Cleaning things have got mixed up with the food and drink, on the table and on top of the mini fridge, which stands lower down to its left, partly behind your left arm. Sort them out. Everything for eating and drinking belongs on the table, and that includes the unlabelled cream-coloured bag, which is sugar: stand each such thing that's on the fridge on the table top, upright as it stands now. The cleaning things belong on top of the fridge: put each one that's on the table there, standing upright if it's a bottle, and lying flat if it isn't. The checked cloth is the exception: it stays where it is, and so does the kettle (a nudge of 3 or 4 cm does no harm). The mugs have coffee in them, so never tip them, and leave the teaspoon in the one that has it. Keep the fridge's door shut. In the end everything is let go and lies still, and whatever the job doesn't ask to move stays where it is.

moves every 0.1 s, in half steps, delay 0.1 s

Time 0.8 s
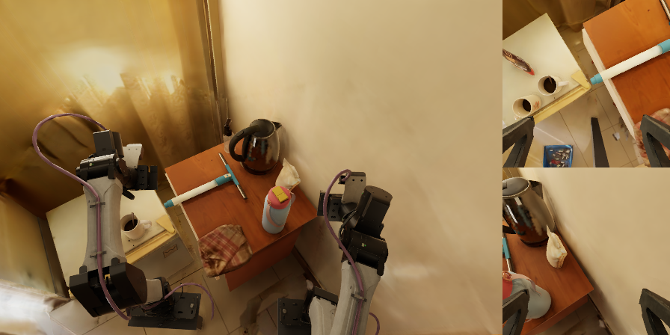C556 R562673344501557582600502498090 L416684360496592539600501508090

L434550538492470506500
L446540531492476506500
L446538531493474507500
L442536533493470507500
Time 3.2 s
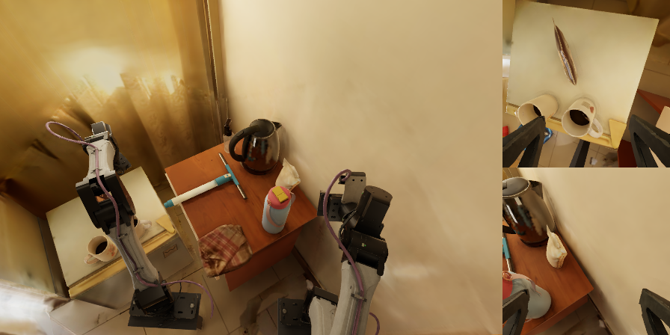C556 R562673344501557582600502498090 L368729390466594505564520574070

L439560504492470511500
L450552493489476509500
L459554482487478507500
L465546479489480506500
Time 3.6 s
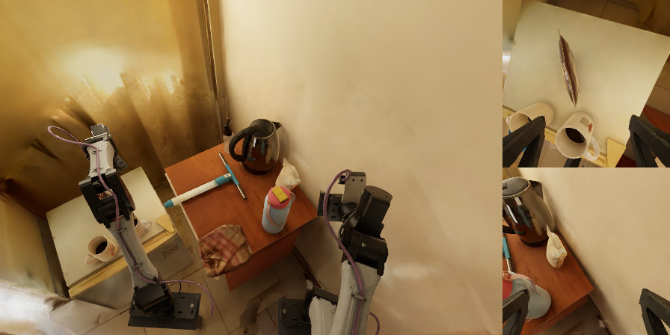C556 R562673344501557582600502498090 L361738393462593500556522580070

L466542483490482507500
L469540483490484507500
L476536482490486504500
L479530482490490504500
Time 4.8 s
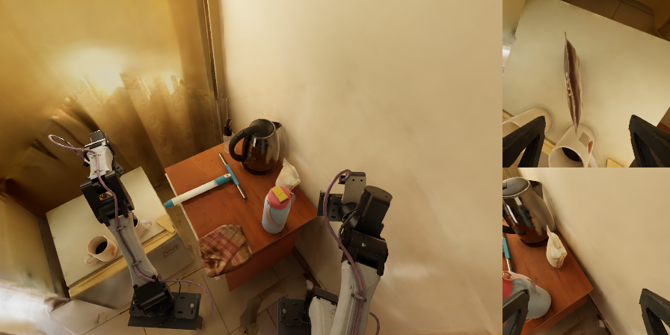C556 R562673344501557582600502498090 L354747393460592497548524585070

L494524477489498500500
L496522479489498500500
L496522479489498500500
L496520479489498500500
L496520479489498500500
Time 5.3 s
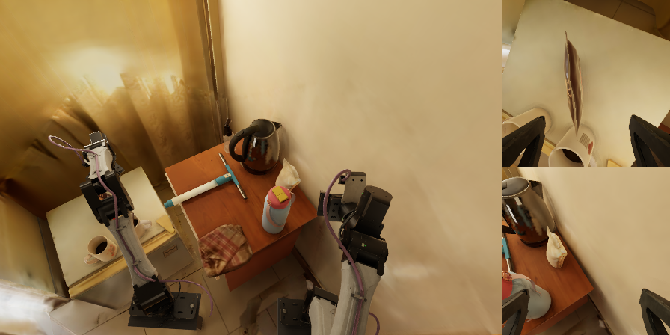C556 R562673344501557582600502498090 L354747393460592497548524585070

L496518479489498500500
L496518479489498500500
L496518479490498501500
L496518482490498501500
L497518480490498501500
L496516482490498501500
L496516482490498501500
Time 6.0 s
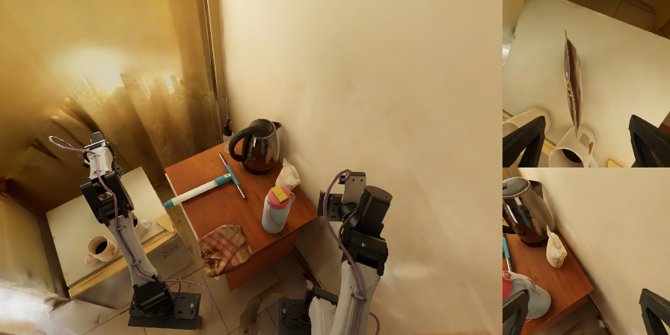C556 R562673344501557582600502498090 L354748393460592496548524585070

L496516479489498500500
L496516479489498500500
L497516480489498500500
L496516482490498501500
L494516483490498501500
L494514483490498501500
L496514482490498501500
L494514483490498501500
L494514483490498501500
L494514483490498501500
L494514483490498501500
L480538472490494501500
L469560460490490501500
L469558460493490501500
L467566465493492501500
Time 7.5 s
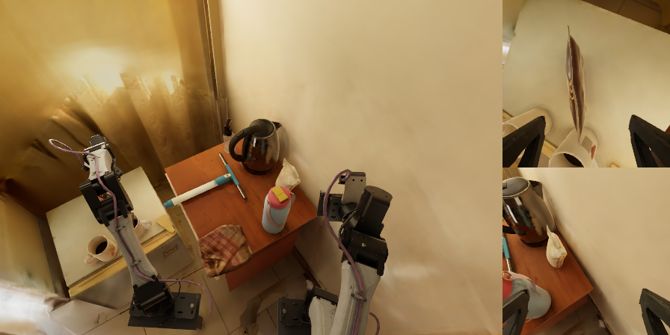C556 R562673344501557582600502498090 L351753390460592494545525586070

L474560477494496503500
L476558487
L482548490
L483540489
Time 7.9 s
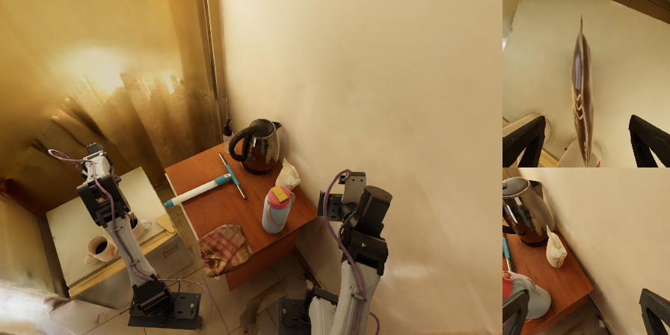C556 R562673344501557582600502498090 L348762388461592493544526586070

L482530490
L483524492
L483520494
L486516494
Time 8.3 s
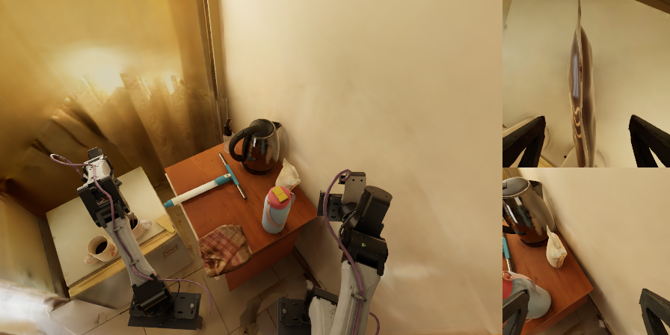C556 R562673344501557582600502498090 L347766387461592492544526586070

L486516494
L487518493
L486518492
L489516492
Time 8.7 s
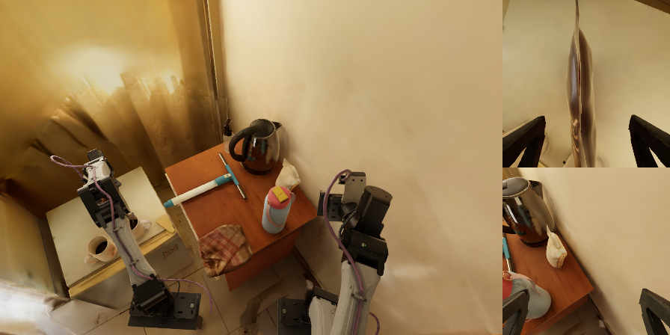C556 R562673344501557582600502498090 L345768387461592492544526586070

L490510493
L493504496
L493502496
L494504494
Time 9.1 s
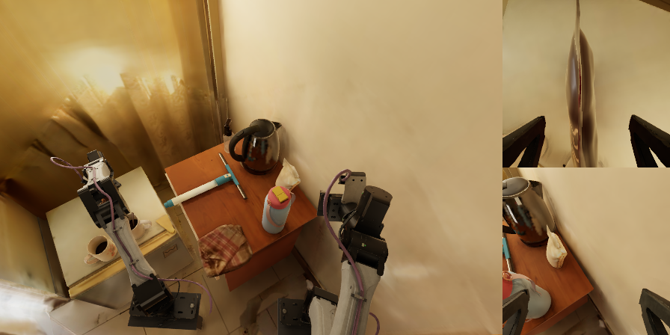C556 R562673344501557582600502498090 L345769387460591492544526586070

L496506493
L496506493
L496506493
L496506493
L497506492
L497506492
L497504492
L496504493
L496504493
L496504493
L496504493
L496504493
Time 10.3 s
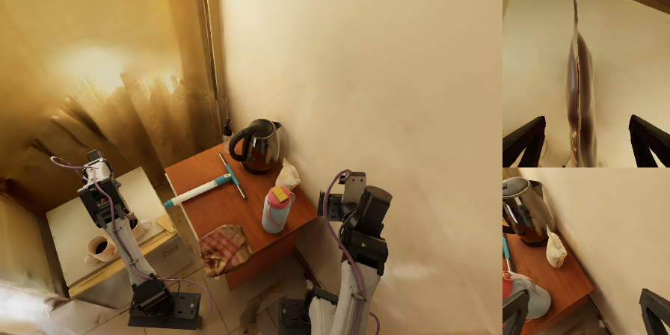C556 R562673344501557582600502498090 L344769387460591492544527586070

L496504493
L496504493
L497502494
L499500496
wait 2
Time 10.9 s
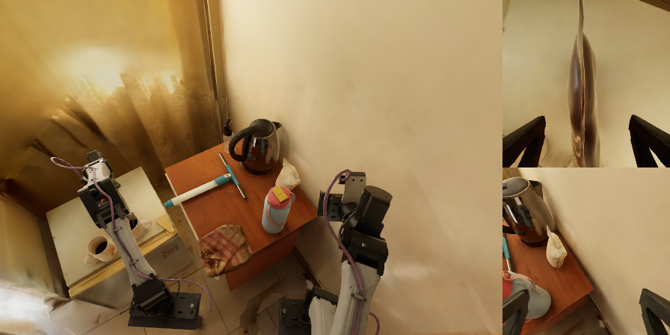C556 R562673344501557582600502498090 L344769387459591491543528586070

hold
L500498500499500499460
L500498500499500499460
L501500499499500499460
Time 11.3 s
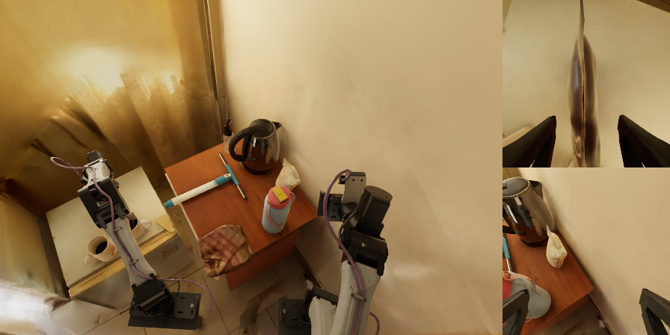C556 R562673344501557582600502498090 L344769387459591492543527586033

L504502496499500499467
L504500496499500499473
L504500496499500499475
L504500496499500499475
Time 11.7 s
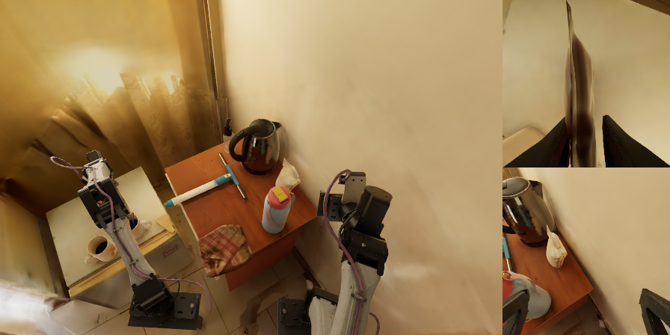C556 R562673344501557582600502498090 L344769387459591491543528586025

L504500496499500499475
L504486496
L504470496
L504444496
L504416496
L504400496
L499384504
L493392516507500504490
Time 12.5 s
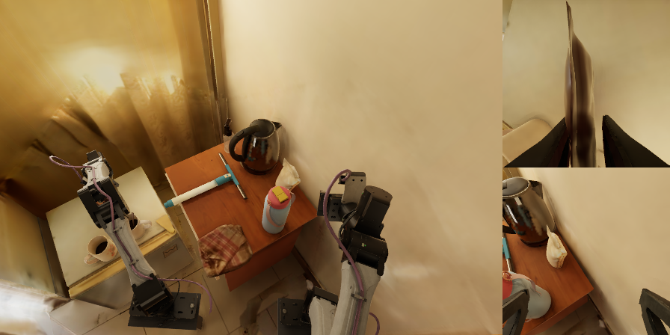C556 R562673344501557582600502498090 L346767384462592486544531584025

L487404521511500506490
L489422520511500506490
L493432516510500504490
L492436517510500504490
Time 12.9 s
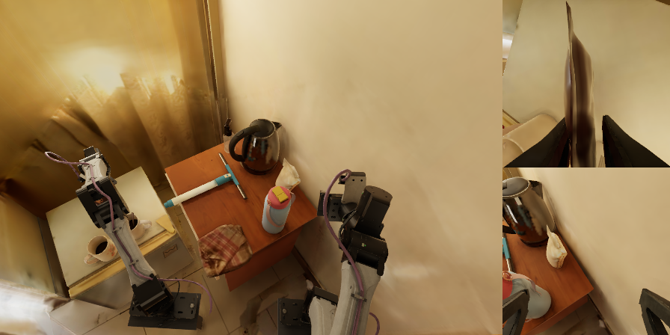C556 R562673344501557582600502498090 L345763384462592486544531584025

L490436518511500506490
L490434518511500506490
L489434520511500506490
L489434520511500506490
L489434520513500507490
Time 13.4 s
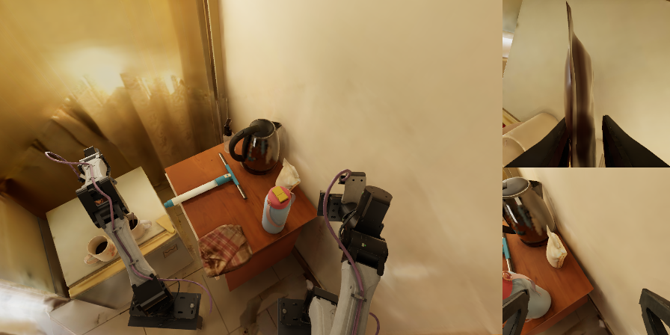C556 R562673344501557582600502498090 L345763384463592486544531584025

L489436520513500507490
L489436520513500507490
L489436520513500507490
L489438520513500507490
L489438520511500506490
L489442520511500506490
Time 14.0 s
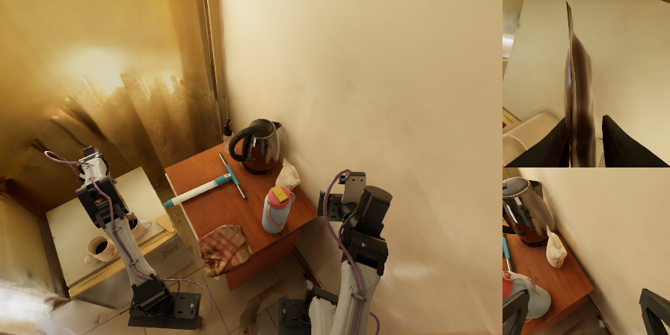C556 R562673344501557582600502498090 L345761384462592487544530584025

L492452517510500504490
L490454516508500506490
L492454514508500506490
L492454514508500506490
L493454516508500506490
L492454514508500506490
L492454514508500506490
L492454514508500506490
L493454516508500506490
L496418516510510504490
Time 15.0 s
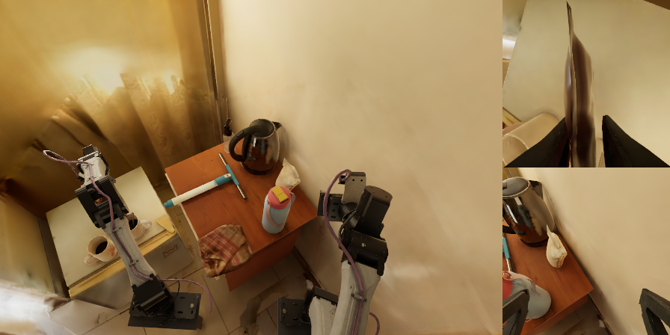C556 R562673344501557582600502498090 L345760385462591487544530585025

L499388513508520503490
L518358507508532503490
L534344506507542501490
L559350497506550500490
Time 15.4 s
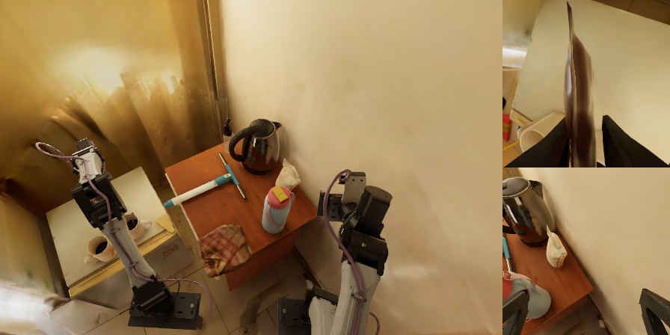C556 R562673344501557582600502498090 L347743383460591493553530580025

L574366500506554500490
L596392497504558499490
L607408505504560499490
L603428507506558497490
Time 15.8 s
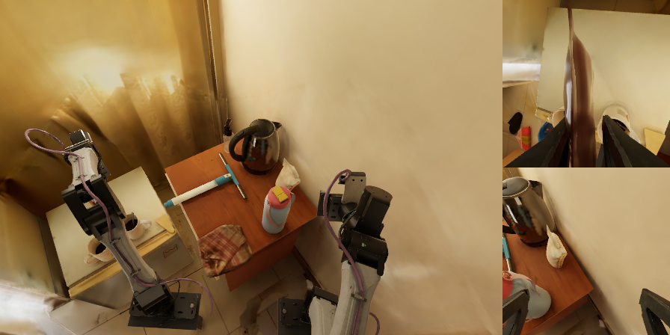C556 R562673344501557582600502498090 L359724378460591502571530564025

L592438510507552499490
L576450508508544500490
L575456507508542500490
L579458505508544500490
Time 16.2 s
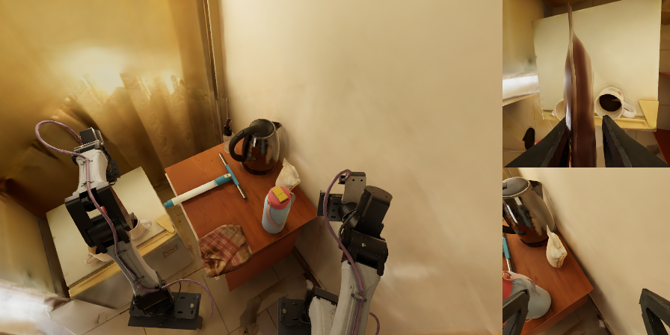C556 R562673344501557582600502498090 L372715375462592511584529546025

L576460508508542500490
L581458507510542499490
L583460507510544499490
L578466504508540497490
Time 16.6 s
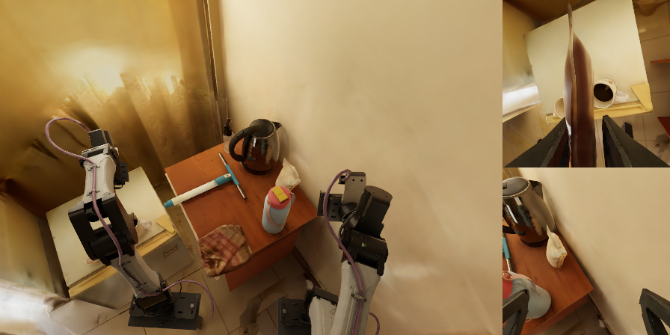C556 R562673344501557582600502498090 L384710373465592518591529529025

L582468505508542497490
L585470503507542496490
L582478500506540497490
L586478498504540496490
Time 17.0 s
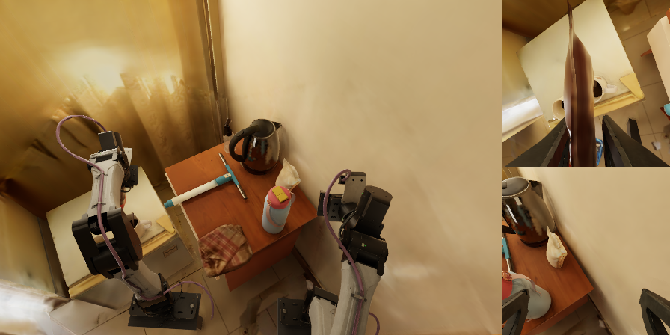C556 R562673344501557582600502498090 L395706371469592526595529511025

L590478494504542496490
L585482494504540496490
L590482491503540494490
L592484490503542494490
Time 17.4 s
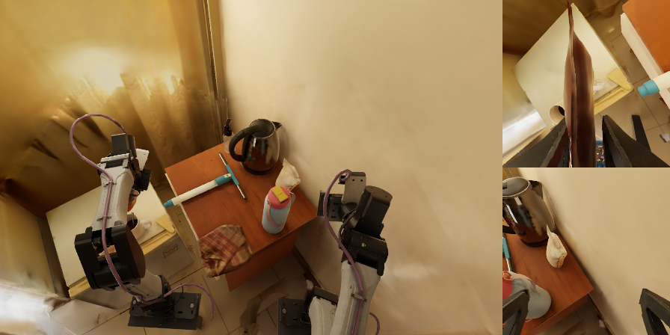C556 R562673344501557582600502498090 L407702368474591531595529493025

L586488493503538494490
L592490490503540494490
L593490488503540494490
L590492491503538494490
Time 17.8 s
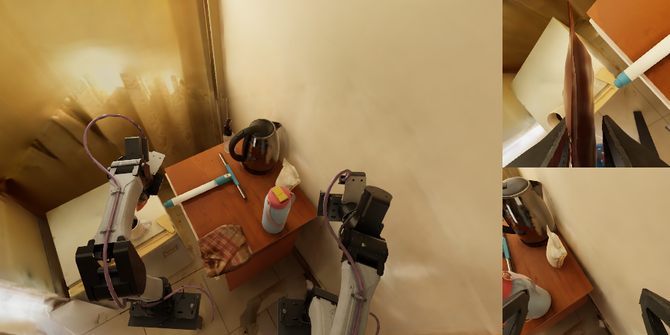C556 R562673344501557582600502498090 L419700365480591536592530475025

L593494488501540493490
L595496487501540493490
L593498486501538493490
L596500486501538493490
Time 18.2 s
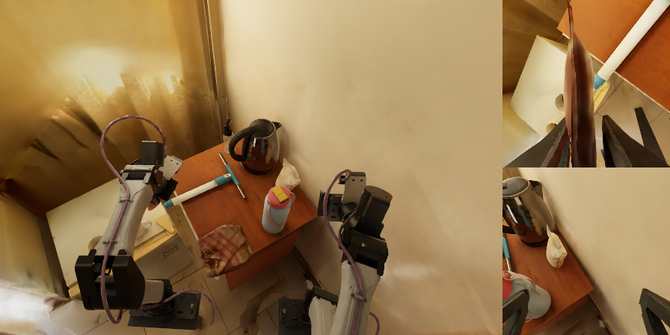C556 R562673344501557582600502498090 L432700362488592538586529458025

L598500487501538493490
L599502486501538493490
L599506486501536493490
L600510484501536493490
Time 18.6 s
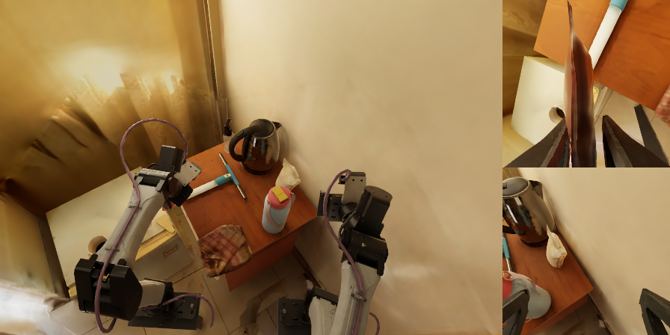C556 R562673344501557582600502498090 L445700359495592539577529442025

L603510487501536493490
L578506496503526492490
L576508500504524490490
L582518500504526493490
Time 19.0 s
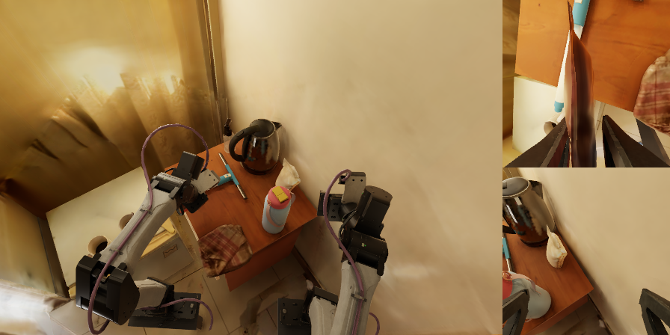C556 R562673344501557582600502498090 L457701356501592539567528431025

L600526496504530493490
L582520500503524492490
L571534506501522493490
L566544507501520493490
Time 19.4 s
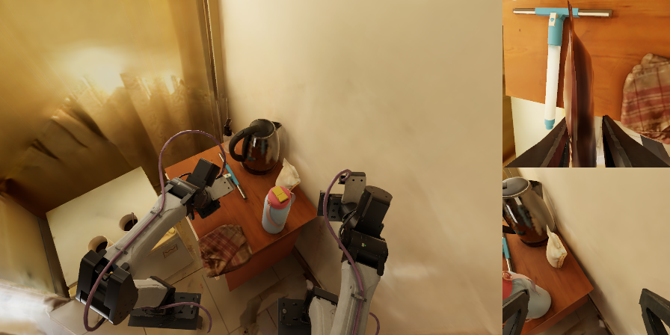C556 R562673344501557582600502498090 L468704353507592538557528423025

L566550507501520493490
L555552507501516493490
L538544513504510490490
L528538514504506490490
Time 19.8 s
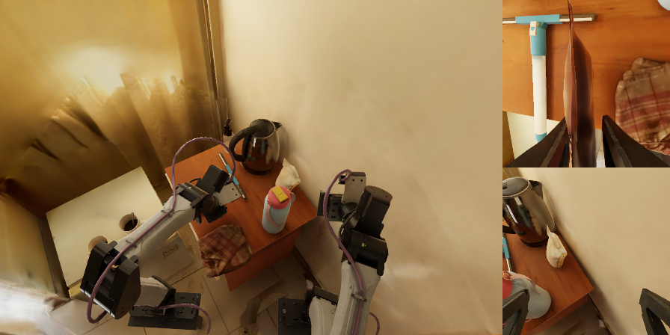C556 R562673344501557582600502498090 L472712352509593537552527419025

L528532514504506490490
L528526514503506492490
L528524514503506492490
L525524511503504492490
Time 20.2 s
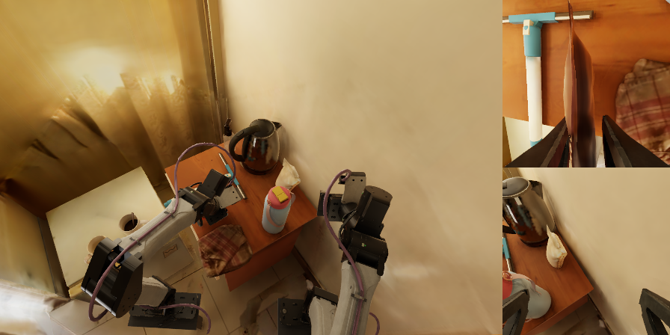C556 R562673344501557582600502498090 L472716353509592538552528419025

L525524508501504493490
L524524507501504493490
L525522508501506493490
L523522506499506493490
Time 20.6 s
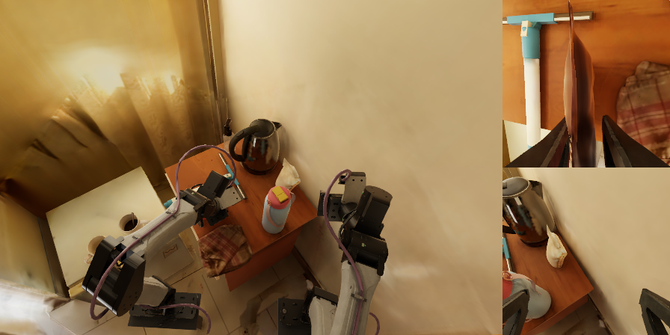C556 R562673344501557582600502498090 L473718354510591539552529420025

L523520503497506494490
L521518501497504494490
L521518501497504494490
L521518501497504494490
L521518501497506494490
L521518501497506494490
L520518500497506494490
L520518500497504494490
L520518500497504494490
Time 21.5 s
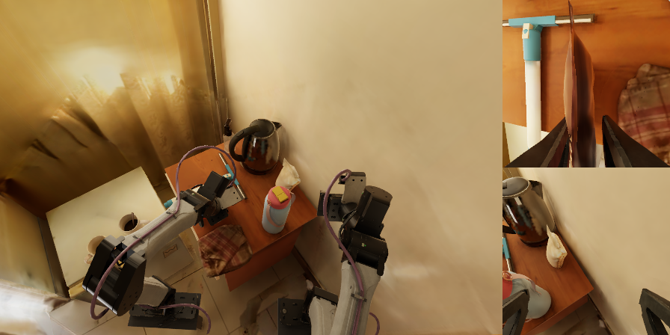C556 R562673344501557582600502498090 L473718354510591540552529420025

L520518500496504496490
L520518500496506496490
L520518500496506496490
L520516500496506496490
L520518500496504496490
L520518500496504496490
L520518500496504496490
L520518500496506496490
L520516500496506496490
L518516499496504496490
L516514499496504496490
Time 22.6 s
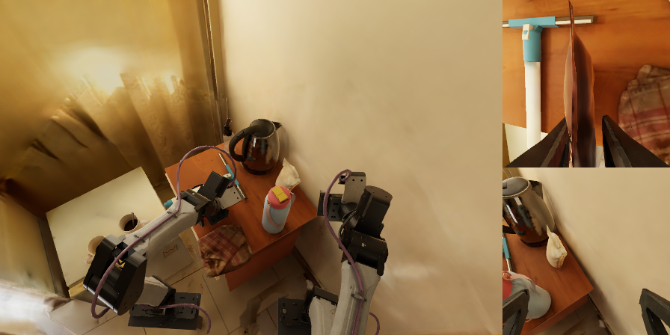C556 R562673344501557582600502498090 L473719354511591540552529420025

L516514499496504496490
L516514499496504496490
L517514497496504496490
L516514499496504496490
L516514496496504496540
L516514496496504496540
L516514496496504496537
L514514494496504496508
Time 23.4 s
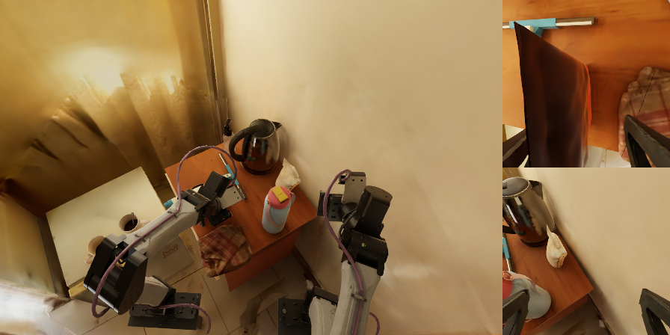C556 R562673344501557582600502498090 L474719355511591540552529420066

L514514494494504497500
L513514493494504497500
L513514493494504497500
L513512493496504496500
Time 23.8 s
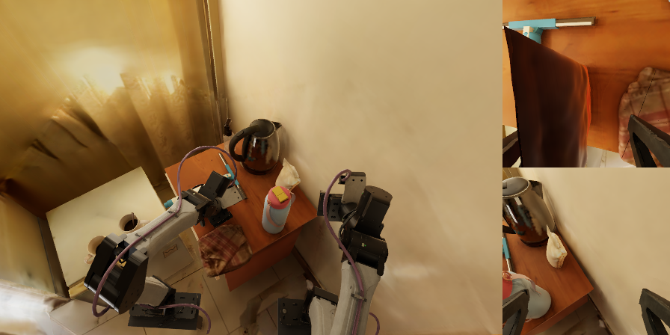C556 R562673344501557582600502498090 L474719355511591540552529420069

L507482482496504496500
L501454467496504496500
L497416452496504496500
L494384446499504496500
L489388472494502497500
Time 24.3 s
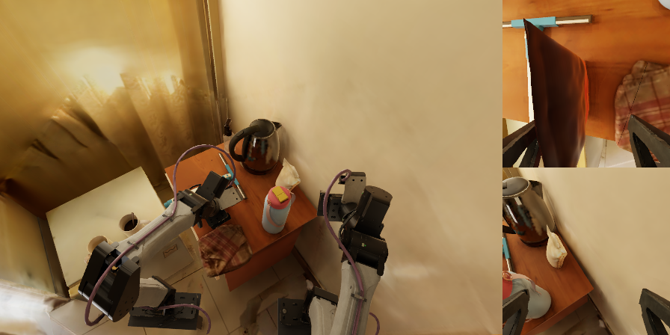C556 R562673344501557582600502498090 L473709351512590541551530419069

L479412493486502500500
L473456524479502504500
L469486545475504506500
L473504552476508504500
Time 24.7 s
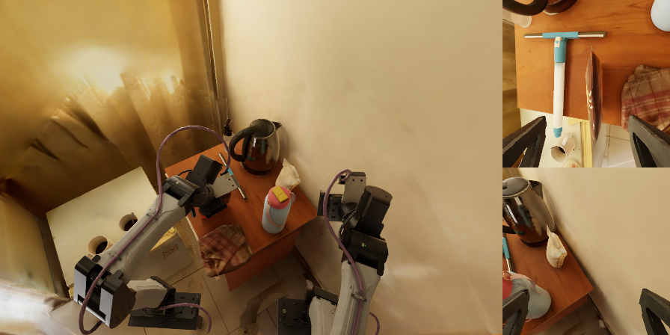C556 R562673344501557582600502498090 L469695356511591540553529420069

L479518555476510501496
L480526557479512499500
L482534561480512497500
L492528540484510496500
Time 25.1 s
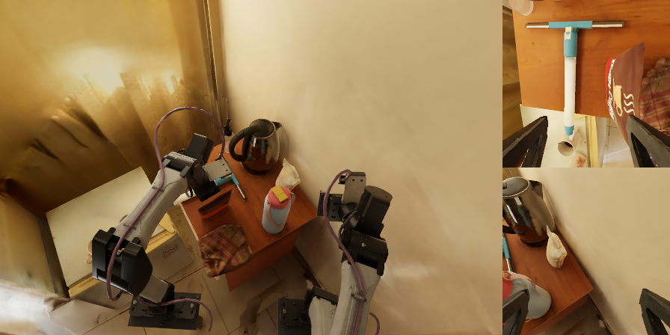C556 R562673344501557582600502498090 L464699368508595531552523417066

L493534535483510494500
L492540537480510494500
L486552551477510494500
L489546534480508494500
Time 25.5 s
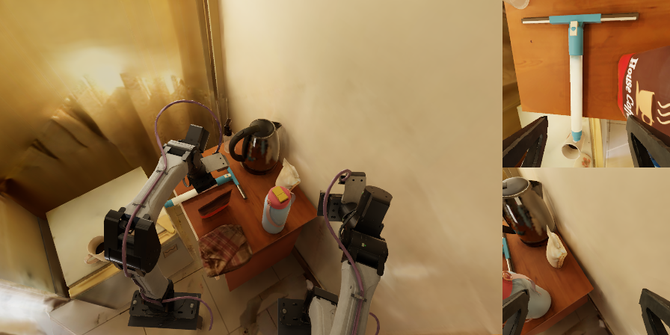C556 R562673344501557582600502498090 L460705376508597525550517415066

L490550527479508493500
L493550527479508490500
L490558538479508490500
L492552525480506492500
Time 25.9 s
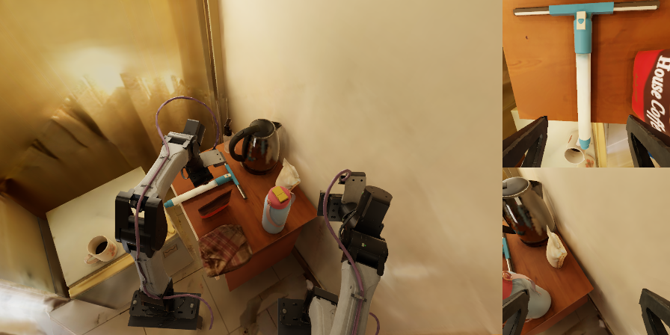C556 R562673344501557582600502498090 L457712383509598517548511413066

L500552511482506490500
L507544504484506490500
L510544507487506490500
L507546507487504490500
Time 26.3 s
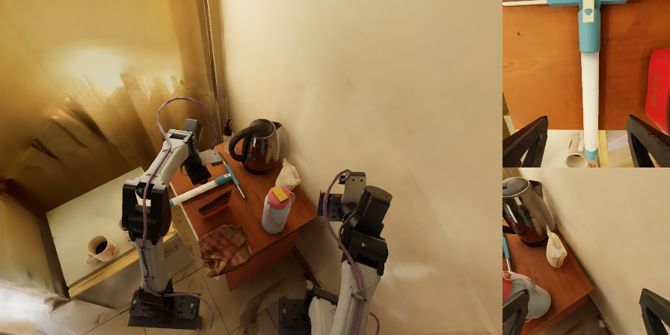C556 R562673344501557582600502498090 L455720386509599511547505412066

L507538507490502490500
L510530507493502490500
L513524507496502490500
L514524506496502490500
